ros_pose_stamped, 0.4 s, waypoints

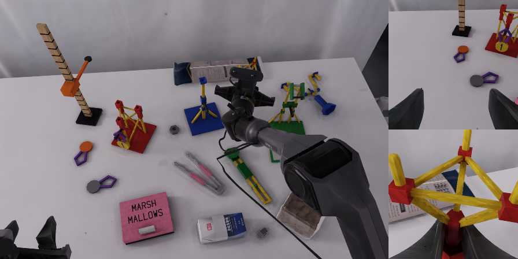R 602 -144 65, 89 -26 -37, -30 -95 -5, 16. L 185 310 176, 90 11 -43, 9 -99 -6, 56. Camera 3 5 707, 58 1 -82, -4 -100 -4
right_pose: {position: {x: 0.6016, y: -0.1440, z: 0.0653}, orientation: {x: 0.816, y: -0.141, z: 0.556, w: 0.065}}
right_gripper: {position: 0.0155}
left_pose: {position: {x: 0.1848, y: 0.3097, z: 0.1762}, orientation: {x: -0.846, y: -0.024, z: -0.531, w: 0.049}}
left_gripper: {position: 0.0563}

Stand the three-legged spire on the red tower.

right_pose: {position: {x: 0.6017, y: -0.1203, z: 0.1431}, orientation: {x: 0.791, y: -0.259, z: 0.534, w: -0.147}}
right_gripper: {position: 0.0133}
left_pose: {position: {x: 0.2523, y: 0.2591, z: 0.2342}, orientation: {x: -0.892, y: -0.063, z: -0.437, w: -0.098}}
left_gripper: {position: 0.0557}
